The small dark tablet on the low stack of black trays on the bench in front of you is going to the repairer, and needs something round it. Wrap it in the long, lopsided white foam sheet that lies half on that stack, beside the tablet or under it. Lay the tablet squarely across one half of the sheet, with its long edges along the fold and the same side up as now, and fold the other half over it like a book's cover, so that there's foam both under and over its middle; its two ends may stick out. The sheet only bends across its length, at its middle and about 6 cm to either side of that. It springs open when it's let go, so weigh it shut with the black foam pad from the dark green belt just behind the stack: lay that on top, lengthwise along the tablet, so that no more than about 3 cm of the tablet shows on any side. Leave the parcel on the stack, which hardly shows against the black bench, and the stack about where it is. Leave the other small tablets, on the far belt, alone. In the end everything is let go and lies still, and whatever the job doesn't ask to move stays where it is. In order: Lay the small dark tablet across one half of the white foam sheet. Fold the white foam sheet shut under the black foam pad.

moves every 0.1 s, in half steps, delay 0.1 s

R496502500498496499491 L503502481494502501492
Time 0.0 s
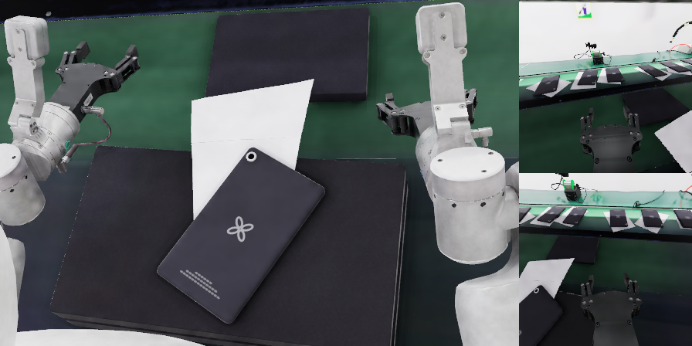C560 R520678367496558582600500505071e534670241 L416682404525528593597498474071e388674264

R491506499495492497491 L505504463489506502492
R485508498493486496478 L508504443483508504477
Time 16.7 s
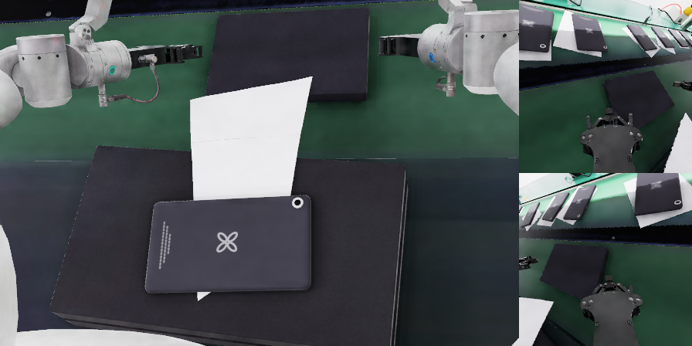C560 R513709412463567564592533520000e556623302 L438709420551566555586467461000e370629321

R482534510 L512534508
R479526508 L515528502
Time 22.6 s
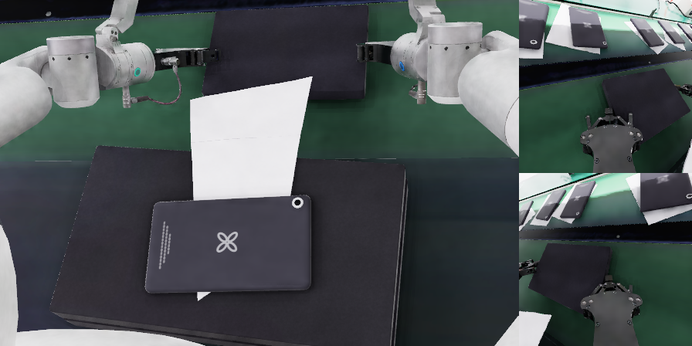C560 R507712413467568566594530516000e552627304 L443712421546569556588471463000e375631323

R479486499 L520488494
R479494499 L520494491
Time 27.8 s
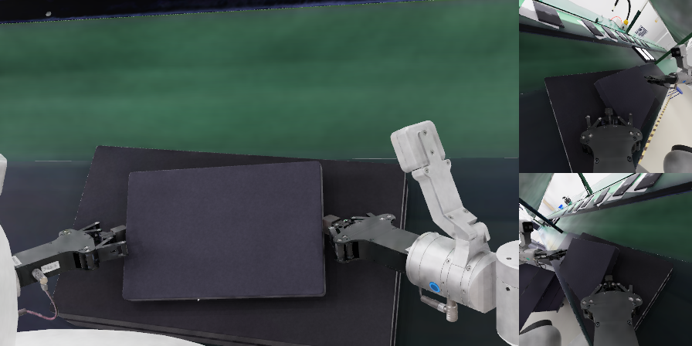C560 R487692335429545553570550551000e582612255 L426692337575546547566451443000e329608272

R488502490 L513498491
R488502490 L512498493
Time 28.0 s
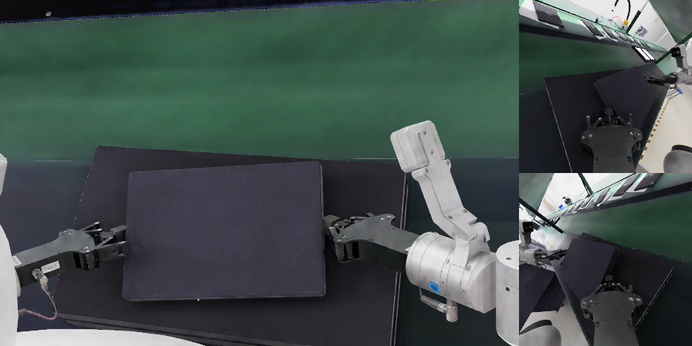C560 R487692335429545553570550552000e582612255 L426692337575546547566451443000e329608272

R488502490 L512498493
R488502490 L513498491
R488502490 L513498491
R488502490 L512498493
R488502490 L512498493
R488502490 L513498491
R488502490 L513498491
R488502490 L512498493
R488502490 L512498493
R499502490 L500498493
R511502490 L490498494
R527502491 L473498497
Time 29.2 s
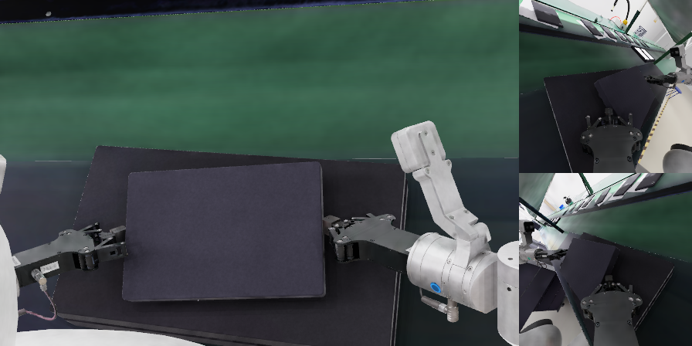C560 R487691334428545552569550552000e582612255 L426691336576546546565450443000e328607271

R542502498 L457498504
R561492506502502497540 L440488512501498503540
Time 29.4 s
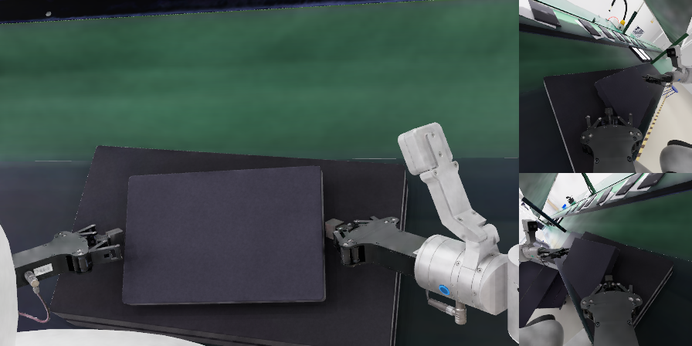C560 R489691333426544551568551553000e582611253 L423691336577545545563449442000e328606270

R572480510501502498540 L433478516502498501540
R553486510499504497540 L453486515503498502540
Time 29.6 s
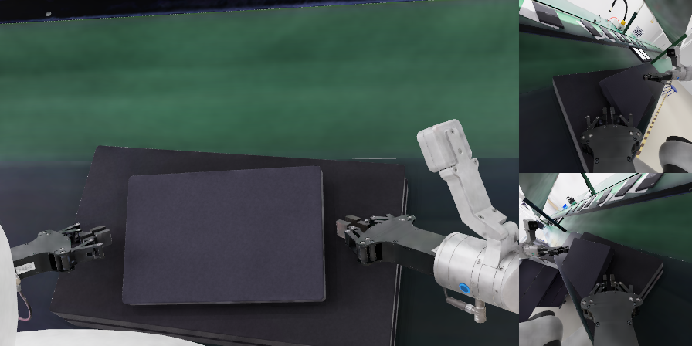C560 R494689333426544551567551554019e582608251 L418689336578545545563449442019e328603267

R559478516500504496540 L448480519502498504540
R571464519501500498529 L433464523501498503529
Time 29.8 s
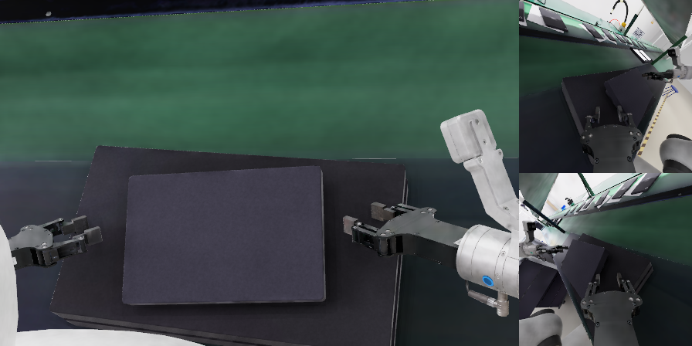C560 R499687334426544551568551553048e582606248 L414687337577545545563449442049e328600264

R572464525502502497515 L434464529501496503515
R554472520 L453472525
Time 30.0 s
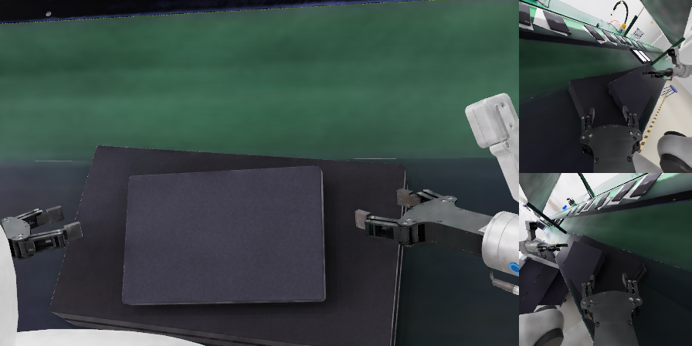C560 R506683335426544551567551554068e582604245 L408683340577545545564449442069e328598261

R530486512 L474486514
R516498508 L486496507
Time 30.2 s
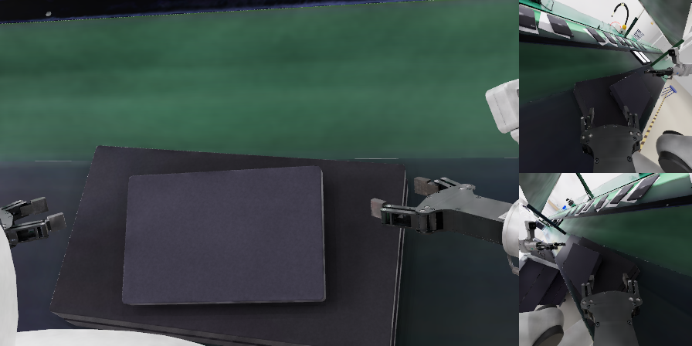C560 R509681337427544551568550554070e582602243 L404680341577545545564449442070e328596260

R508502503 L493500503
R506502502 L493500503
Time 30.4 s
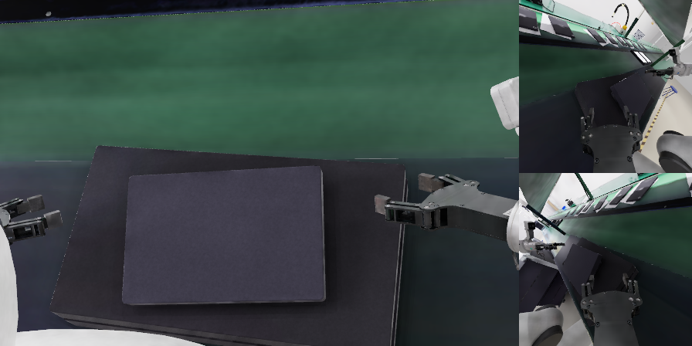C560 R510680337427544552568550553070e582602243 L404680342577545546564449442070e328596259

R506502502 L493502503
R506502502 L493502503
R506502502 L494500501
R504502500
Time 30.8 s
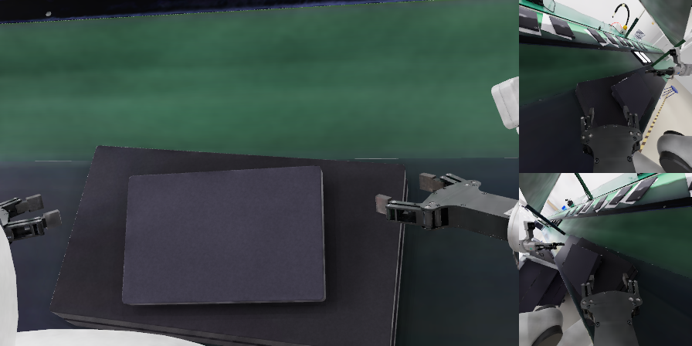C560 R510680337427545552568550553070e582602243 L403680342577545546564449442070e328596259

hold
hold
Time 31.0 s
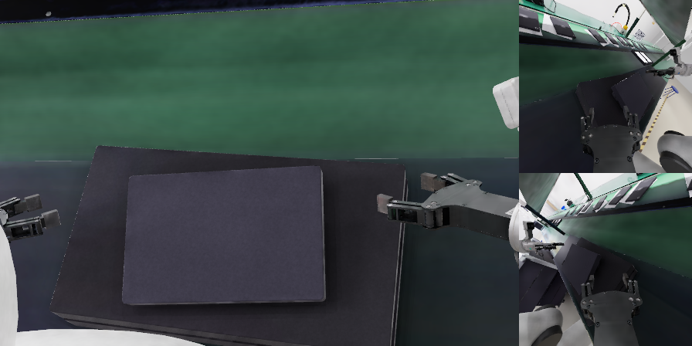C560 R511680337427545552568550553070e582602243 L403680342576545546564450443070e328596259

hold
hold
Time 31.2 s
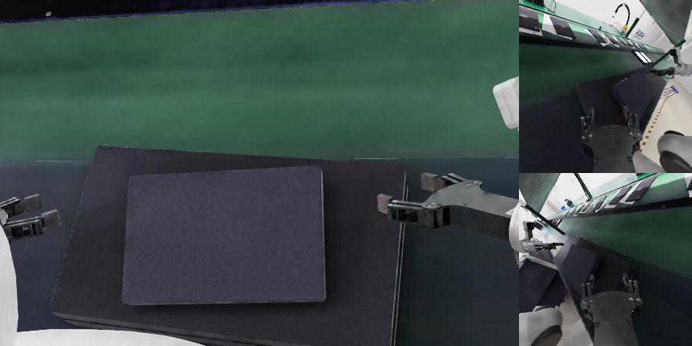C560 R511681337427545552569550553070e582602243 L403680342576545546564450443070e328596259

hold
hold
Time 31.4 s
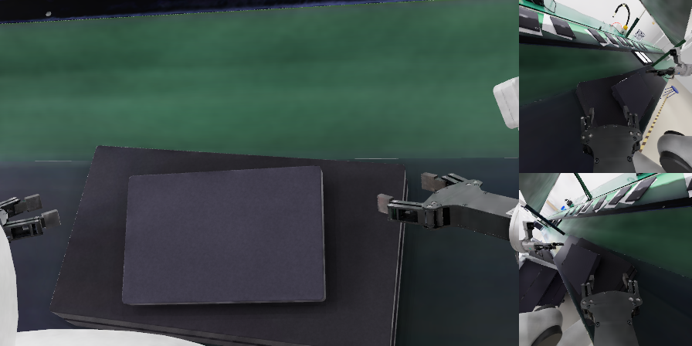C560 R511681337427545552569550553070e582602243 L403680342576545546564450443070e328596259

hold
hold
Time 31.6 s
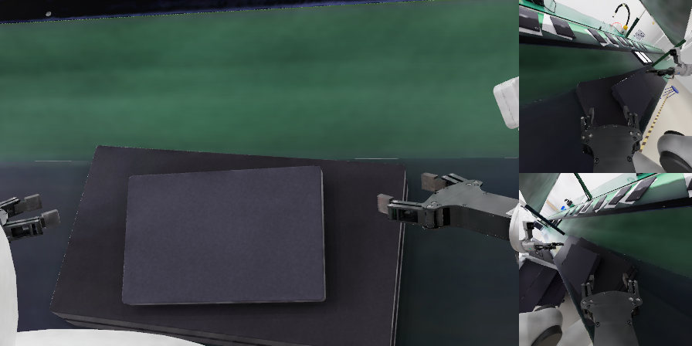C560 R511681337427545552569550553070e582602243 L403680342576545546564450443070e328596259

hold
hold
